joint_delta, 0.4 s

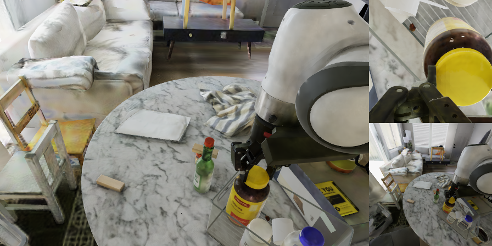R joints 15 8 -5 -127 0 137 39, 537 93 161, 0 0 -100, 50 87 -1, 55. Camera 381 445 569, 59 -51 -62, -62 -79 6

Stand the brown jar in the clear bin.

R500492500487506505497459
